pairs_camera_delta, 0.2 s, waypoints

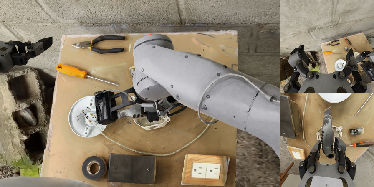R 20 35 942, -4 34 94, -16 -93 33, 43. L -243 -129 837, 39 -61 69, 92 25 -29, 121. Camera 956, -20 -30 -93

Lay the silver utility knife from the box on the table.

R: position x=+27 y=-24 z=-9 rotation rx=+3.5 ry=+4.8 rz=+14.5 grip=-6 | L: position x=+8 y=+50 z=+25 rotation rx=+3.9 ry=+5.5 rz=+13.3
